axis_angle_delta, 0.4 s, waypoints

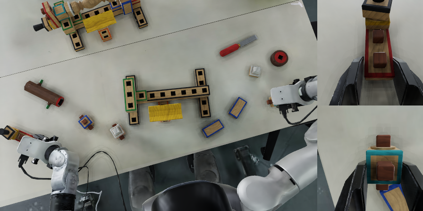R 213 -362 32, 4 27 -96, 100 -8 2, 31. L 260 404 20, 50 71 -50, 81 -58 -1, 31. Camera 146 32 834, 16 -4 -99, -22 -98 0

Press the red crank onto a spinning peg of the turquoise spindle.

right position: 1.8 5.1 3.5; rotation: 0.90 -0.10 0.42 7.3; gripper: 0.0
left position: 1.5 -4.6 4.5; rotation: -0.48 -0.40 -0.78 10.6; gripper: 0.0
